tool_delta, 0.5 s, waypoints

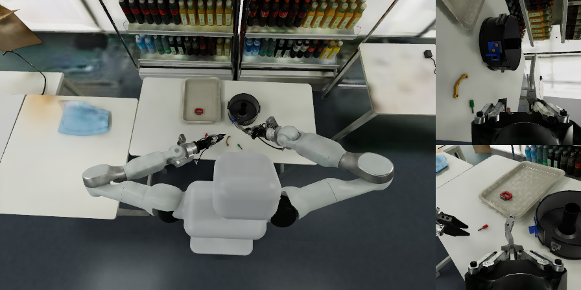R 133 1124 472, -62 68 39, 68 21 71, 8. L 17 1134 438, 81 35 47, 30 -94 19, 33. Camera 1303, -1 95 32, 100 1 0

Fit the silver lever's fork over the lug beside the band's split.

R438556525477508499492 L502492519503501532501
